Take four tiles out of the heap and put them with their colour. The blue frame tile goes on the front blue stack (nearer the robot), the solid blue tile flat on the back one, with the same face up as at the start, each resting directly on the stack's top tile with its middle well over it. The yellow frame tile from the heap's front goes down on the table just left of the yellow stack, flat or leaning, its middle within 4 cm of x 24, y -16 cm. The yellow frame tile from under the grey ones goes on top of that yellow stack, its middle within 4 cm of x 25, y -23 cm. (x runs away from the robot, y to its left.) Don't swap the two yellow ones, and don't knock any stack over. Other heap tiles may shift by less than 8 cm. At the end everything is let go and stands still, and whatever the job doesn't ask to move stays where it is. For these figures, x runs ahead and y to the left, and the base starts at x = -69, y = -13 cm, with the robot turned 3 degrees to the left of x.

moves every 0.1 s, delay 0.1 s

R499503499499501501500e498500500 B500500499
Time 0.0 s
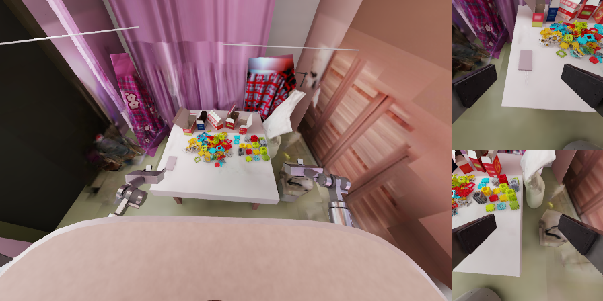C551 R611699387501569572600502497094e613655251 L400706379501566576600501498094e393657240 E500548

R491509495496504505500e491501502 L500499502
R485518489493508508500e485501503
R479525483490512510500e479501504
R474530477486515512500e473500506
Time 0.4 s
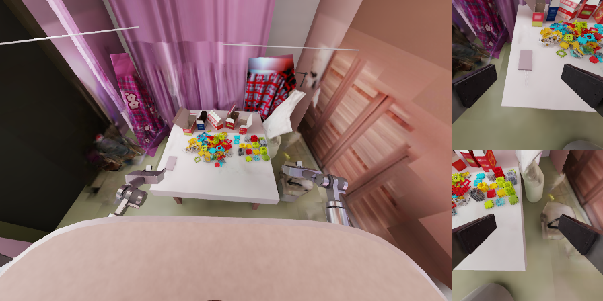C551 R608705383502575566599509487094e610655252 L400706379501566575600501498094e393657240 E500548

R470533471484517513500e468499507
R466533466483520513500e466498506
R463531461482522513500e465497506
R461527457481523511500e463495505
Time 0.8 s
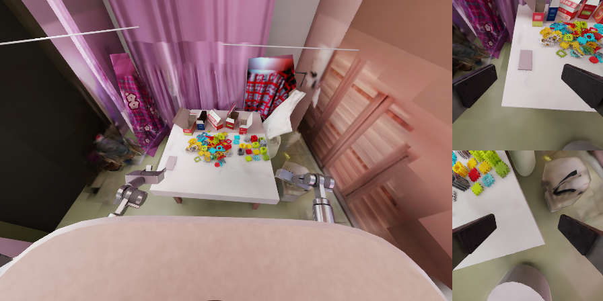C551 R597720369502589545587520456094e597655255 L400706379501566576600501498094e393657240 E500548

R460523455481523509500e464494505
R459517455482522507500e466493504
R462512457483520505500e468493503
R465507461485518504500e471493502
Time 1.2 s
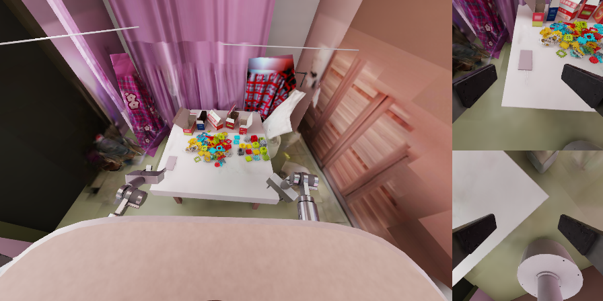C551 R582730349502599517563512423094e583653257 L400706379501566576600501498094e393657240 E500548

R472503468488515502500e477494501
R478501476492510501500e483495500
R485499487495506500500e489497500
R492499497e495498501
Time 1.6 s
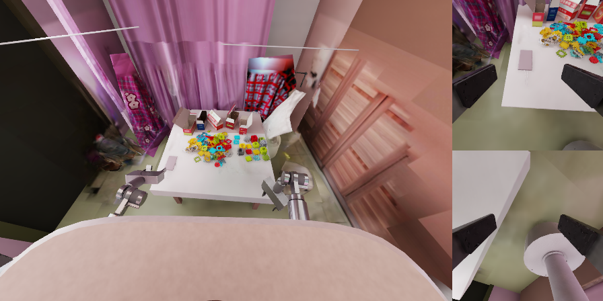C551 R573732336501600500547500411094e575650258 L400706379501566576600501498094e393657240 E500548

R495499501
R495499501
R496499501
R496499501
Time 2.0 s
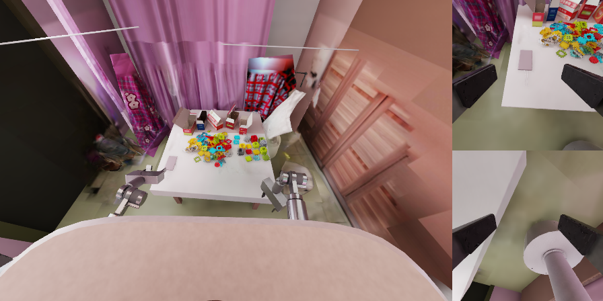C551 R572732336501600499546498411094e574650258 L400706379501566576600501498094e393657240 E500548

R497499501
hold
hold
hold
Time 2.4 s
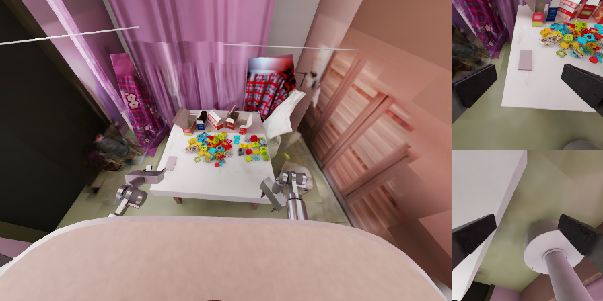C551 R572732336501600499545498411094e574650259 L400706379501566576600501498094e393657240 E500548

hold
B505501503
B510502506
B515503509
B518503511
B518504512
B518504512
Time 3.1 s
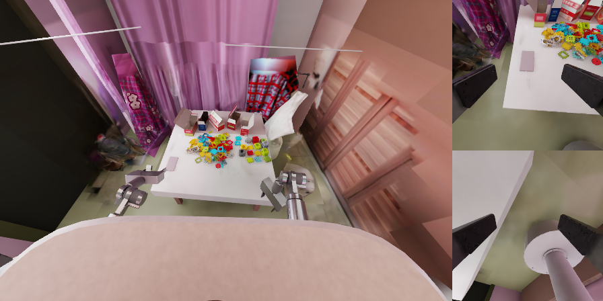C550 R569731339501600499546498411094e571648262 L397705382501566576600501499094e390656243 E500548

B518504512
B518504513
B518504513
B519504513
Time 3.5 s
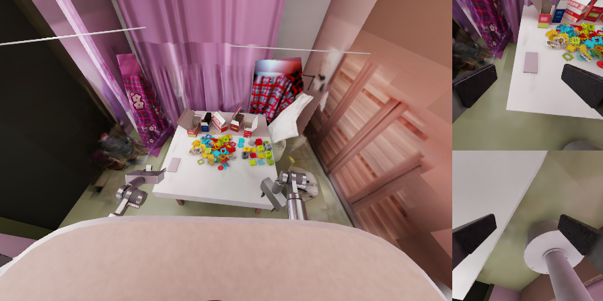C551 R565738333501600499544498410094e565656255 L394712379502566576600501497094e384663240 E500548

B519504512
B519504512
B518504512
B518504512
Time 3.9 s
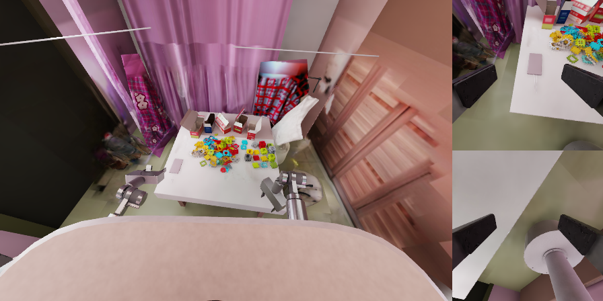C551 R564733333501600499545498411094e566651256 L393708377501566576600501498094e384659238 E500548

B518504513
B518504513
B519504513
B519504512
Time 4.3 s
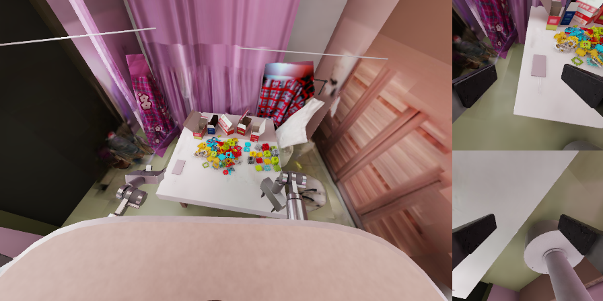C551 R569735336501600499545498410094e570653258 L397709380502566576600501497094e389660242 E500548

B519504512
B519504512
B518504512
B518504513
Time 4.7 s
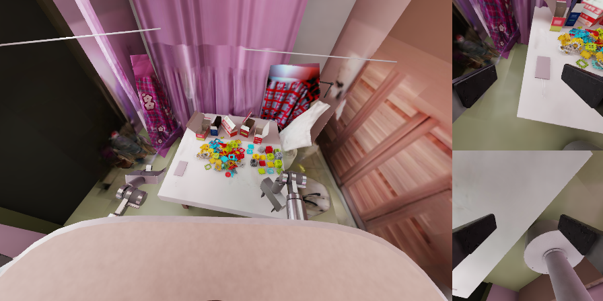C551 R567732339501600499544498410094e568650261 L396706385502566576600501496094e386657246 E500548

B518504513
B518504513
B519504512
B519504512
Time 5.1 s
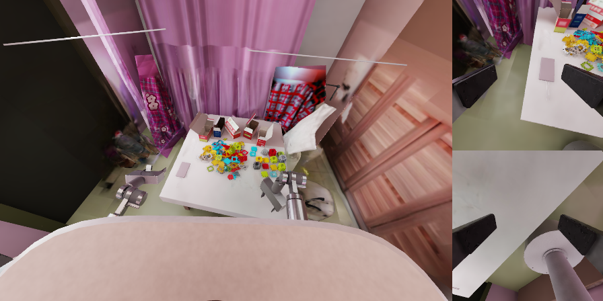C551 R571736339501600499545498411094e573654262 L399710382501566576600501498094e392661243 E500548

B519504512
B518504513
B518504513
B518504513
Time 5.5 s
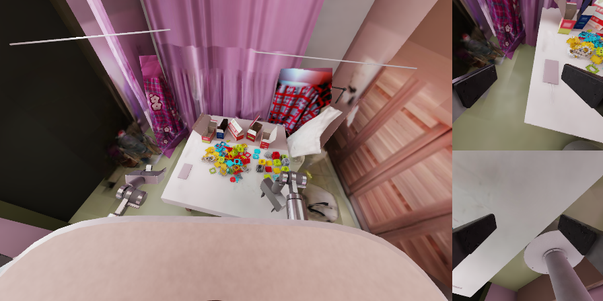C551 R571736336501600499545498410094e573654259 L400710381502566576600501497094e391661242 E500548

B518504513
B519504512
B519504512
B519504512
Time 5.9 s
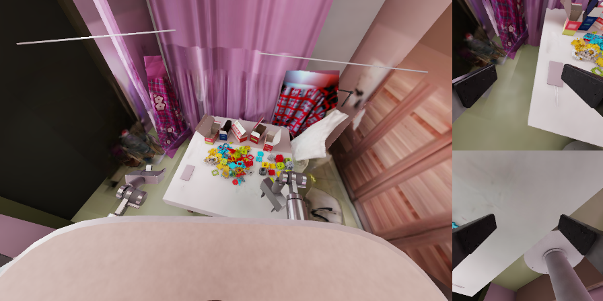C551 R569734338501600499545498411094e571652260 L397708381501566576600501498094e389660242 E500548

B519504512
B518504513
B518504513
B518504513
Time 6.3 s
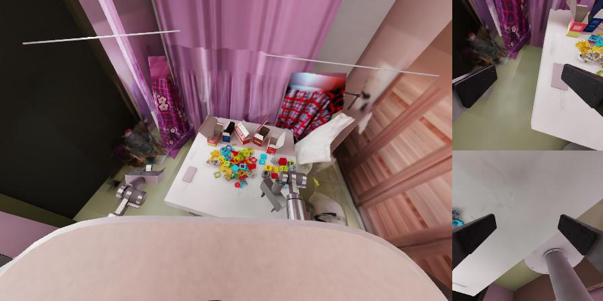C551 R568734337501600499545498411094e570652259 L397708381501566576600501498094e389659242 E500548

B518504512
B519504512
B519504512
B519504513
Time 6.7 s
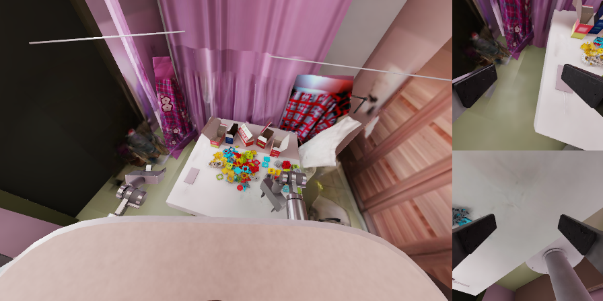C551 R565731338501600499545498411094e567649260 L393705381501566576600501498094e386656242 E500548

B519504513
B518504513
B518504513
B518504512
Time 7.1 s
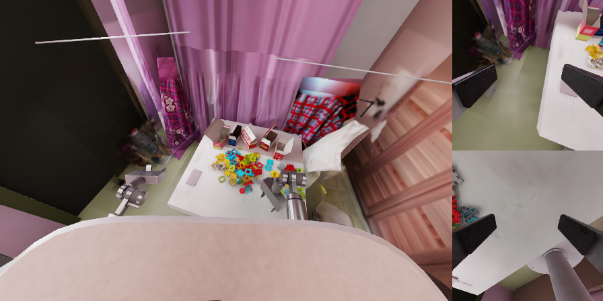C551 R566733337501600499547498412094e570651260 L394707377500566576600501500094e389658238 E500548

B519503512
B519503512
B519503512
B519504513
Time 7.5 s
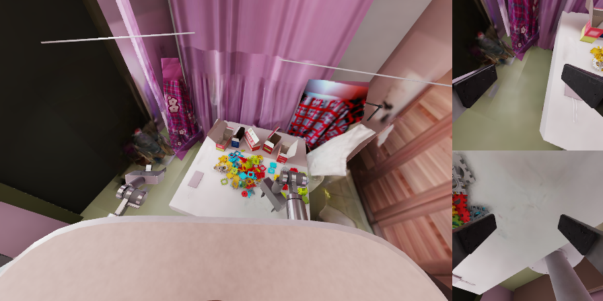C552 R565736334501600499545498411094e567654257 L394710378501566576600501498094e385661239 E500548

B519504513
B518504513
B518504512
B518504512
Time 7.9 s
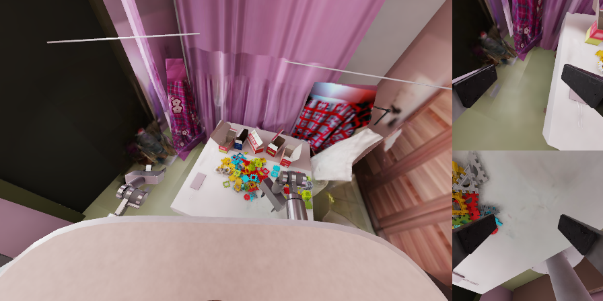C551 R571735339501600499546498411094e574653262 L399709381500566576600501499094e393660242 E500548

B519504513
B519504513
B519504513
B519504512
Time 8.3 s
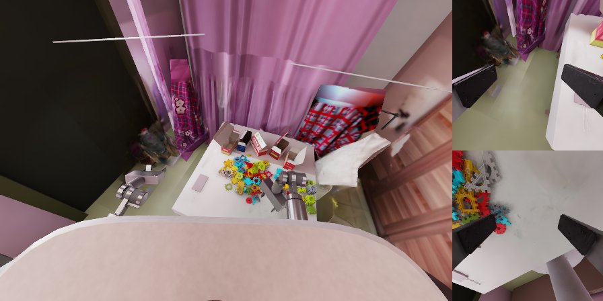C551 R565732337501600499545498411094e567650259 L393706380501566576600501498094e386657241 E500548

B519504512
B519503512
B518503512
B518503513
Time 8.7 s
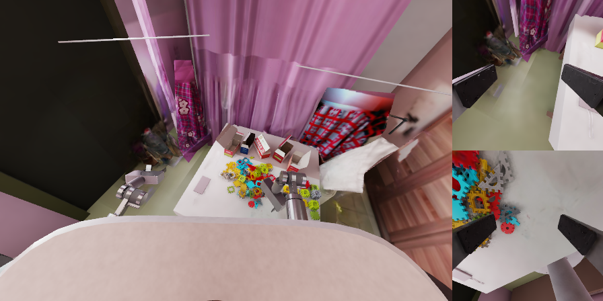C551 R569731334501600499545498411094e571649256 L398705378501566576600501498094e389657239 E500548

B518504513
B519504513
B519504512
B519504512
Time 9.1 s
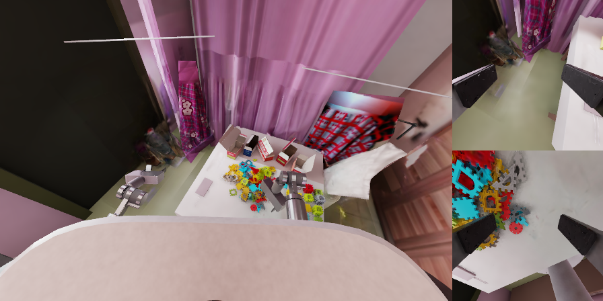C552 R568735335501600499546498411094e571653258 L396710377500566576600501499094e390661238 E500548

B519504512
B519504513
B519504513
B519503513
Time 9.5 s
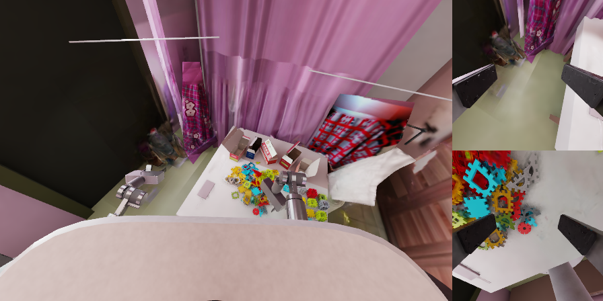C551 R566734336501600499545498411094e568652259 L395708380501566576600501498094e387659241 E500548

B518503513
B518503512
B518504512
B519504512
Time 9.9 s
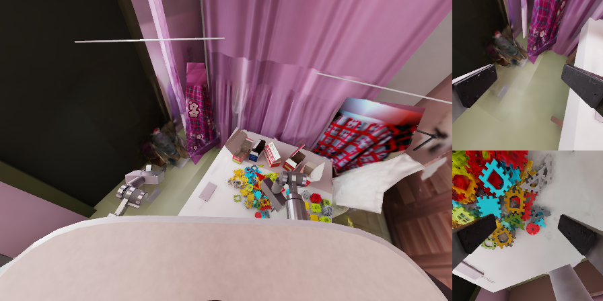C551 R566734336501600499545498411094e568652258 L395708379501566576600501498094e387659240 E500548

B519504512
B519504512
B519504513
B519503513
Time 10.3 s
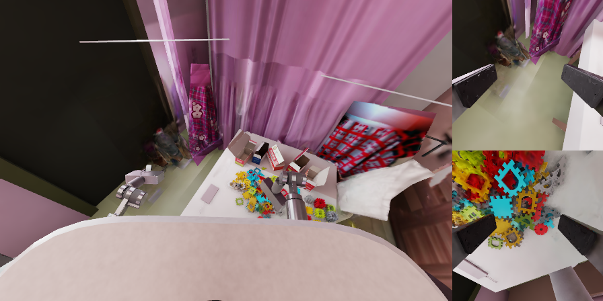C551 R567735335501600499546498411094e569653258 L395709377500566576600501499094e388660238 E500548

B519503513
B519503512
B519504512
B518504512
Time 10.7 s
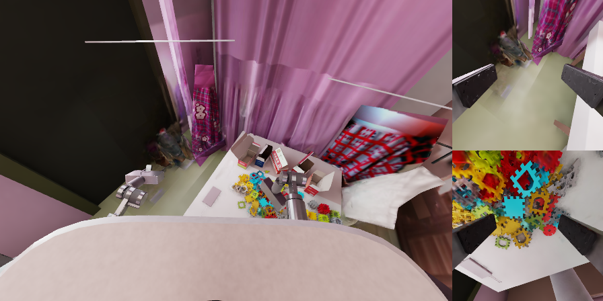C551 R565734335501600499546498411094e568652258 L394708378501566576600501499094e387659239 E500548

B518504512
B514503509
B509502506
hold
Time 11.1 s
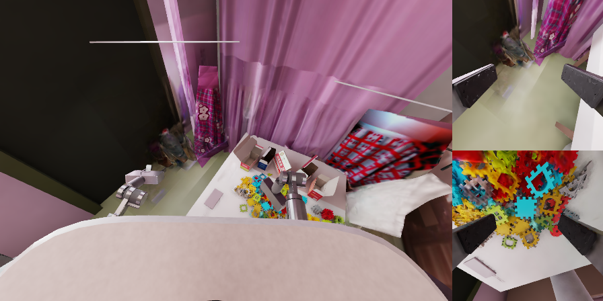C551 R568734339501600499545498411094e570652261 L397708383501566576600501498094e389659244 E500548

hold
hold
hold
hold
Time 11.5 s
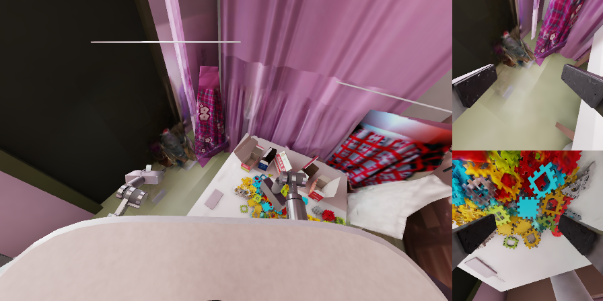C551 R569734338501600499545498411094e570652261 L397708382501566576600501498094e389659243 E500548

R501505499501500501465
R502509498502500501465
R502509498502500501485
R502508498502500501500e513506493
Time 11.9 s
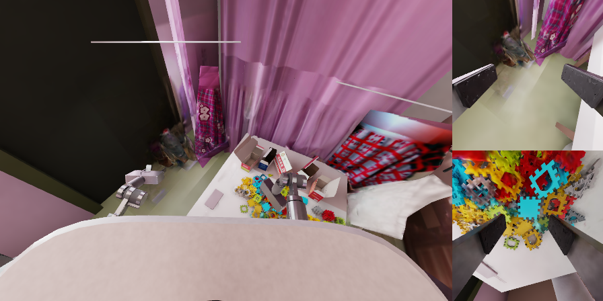C551 R569736338500600501544501410062e571653259 L397708382501566576600501498094e389659244 E500548

R502507498e515506494
R503507499501500501500
R502506499
R501505499501500501500
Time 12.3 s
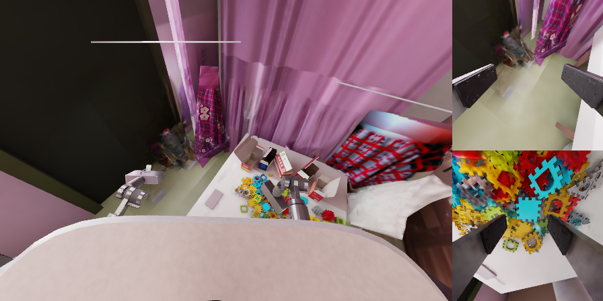C551 R569739338499600503544504410061e575654257 L397708382501566576600501498094e389659244 E500548

R501504500
R501504500
R500504501e509502501
R500504501e510503501
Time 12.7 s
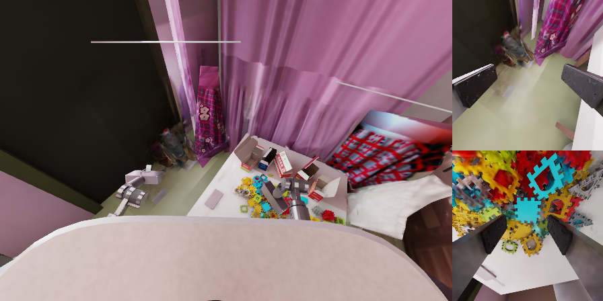C551 R569741337498600504544504410060e576655256 L397708382501566576600501498094e389659244 E500548

R501504501
R501503501
R500503501
R500503501
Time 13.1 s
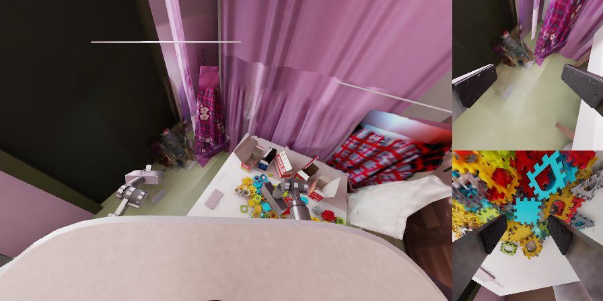C551 R570742338498600504545504411060e578655257 L397708382501566576600501498094e389659244 E500548

R500503501
R500503501
R500503501e508502501
R500503501e508502501
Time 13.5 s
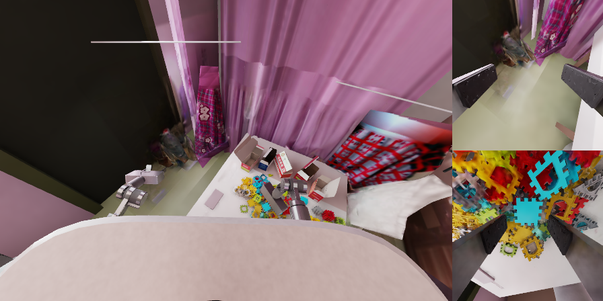C551 R569743338498600504545504411060e578655257 L397708382501566576600501498094e389659244 E500548

R502504501
R501504501
hold
hold
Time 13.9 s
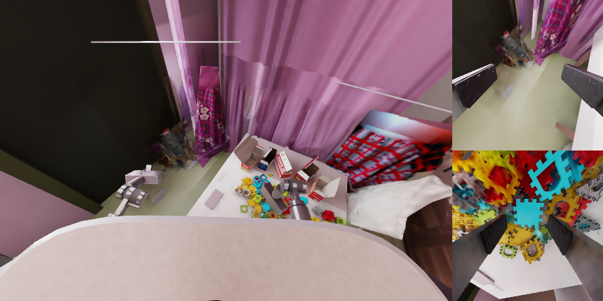C551 R570745338498600504545504411060e580655258 L397708382501566576600501498094e389659244 E500548

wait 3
R500506499
R500512498
R500511499
R500509500
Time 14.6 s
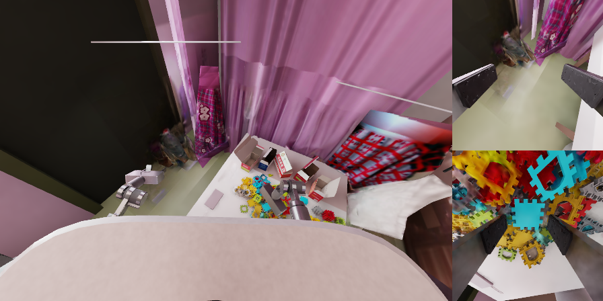C551 R570748338498600504545504411060e581655258 L397708382501566576600501498094e389659244 E500548

R500510500
R500507500
R500504501
R500502500500500500484
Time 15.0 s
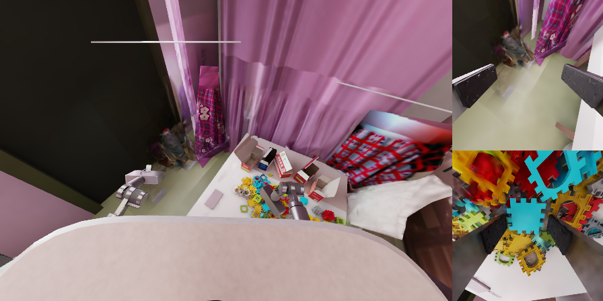C551 R569751338498600504545504411060e581655258 L397708382501566576600501498094e389659244 E500548

R500501500500500500484
R500500500500500499494
R500500500500500499495
R500500500500500500495
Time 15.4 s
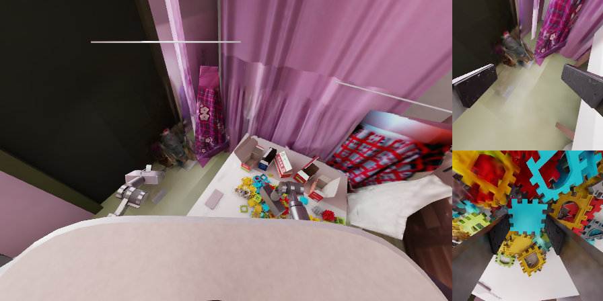C551 R570752338498600504544504411050e581655259 L397708382501566576600501498094e389659244 E500548

R500494500500500500505
R499489499
R499487498
R499487498e504502496
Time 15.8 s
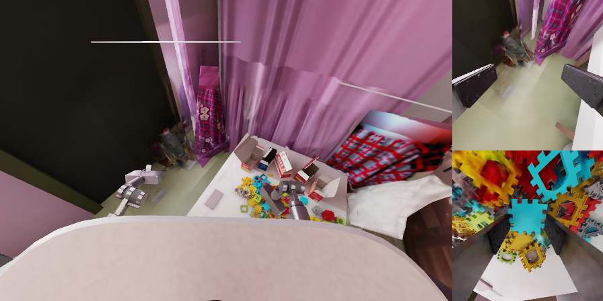C551 R570748338498600504544504410050e581655258 L397708382501566576600501498094e389659244 E500548

R499487498e504502497
R499487498
R499488499
R500494500
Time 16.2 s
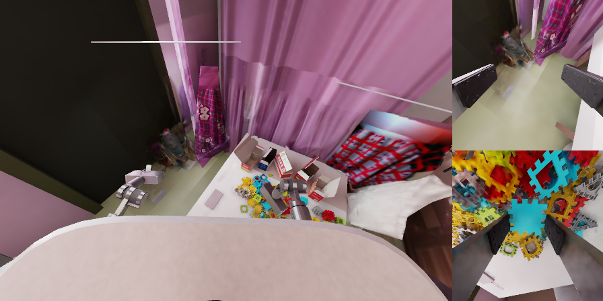C551 R569743337498600504545504411050e581656257 L397708382501566576600501498094e389659244 E500548

hold
hold
hold
R504501501501499500500e503501499
R516503503501494500500e513503500
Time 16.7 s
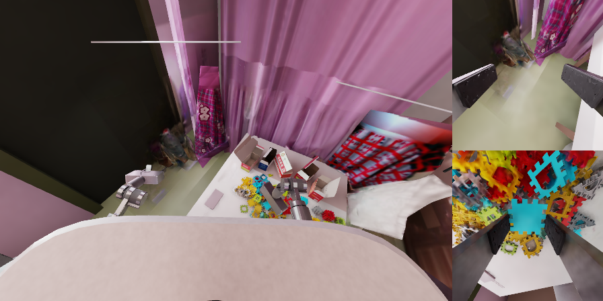C551 R569742337498600504545505411050e582656256 L397708382501566576600501498094e389659244 E500548

R532506506502489499500e526504502
R547508509503485497500e537504502
R558507510503481496500e545503502
R567505510503479496500e551501502
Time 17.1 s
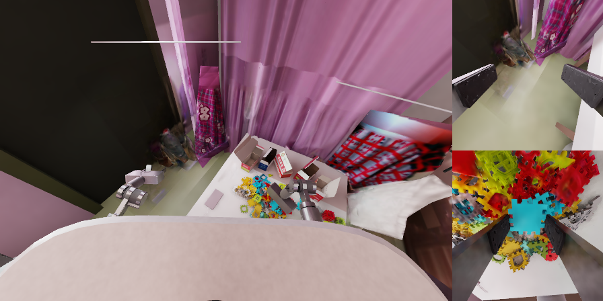C551 R584744340500600507562506421050e594657256 L397708382501566576600501498094e389659244 E500548

R572502509503478496500e555498501
R573499508503479495500e555495499
R571497506502480495500e553493498
R567494504502481495500e548491498
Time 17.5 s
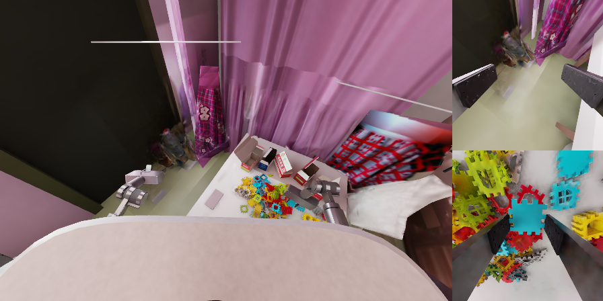C551 R613744342503599512585504447050e616656255 L397708382501566576600501498094e389659244 E500548

R557492503502485495500e540491496
R543494502501489496500e530492497
R525496501501493498500e518495498
R510498500e507498499
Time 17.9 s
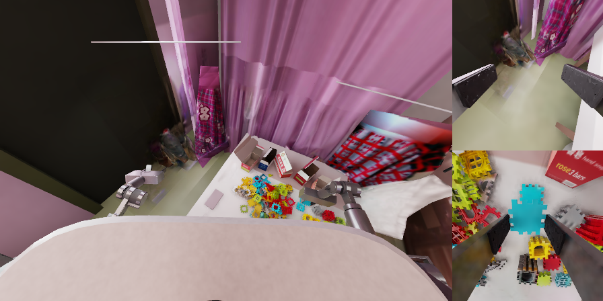C551 R634742343506599515594500466050e631653254 L397708382501566576600501498094e389659244 E500548

R502499501
hold
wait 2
R501505503
R501510508
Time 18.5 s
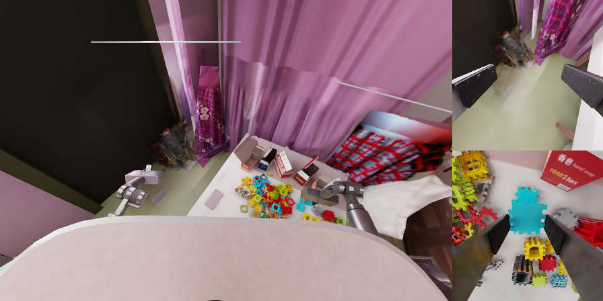C551 R636742343506599515595499467050e632652254 L397708382501566576600501498094e389659244 E500548

R501511509500501500500
R502510509
R501507506
R501507506
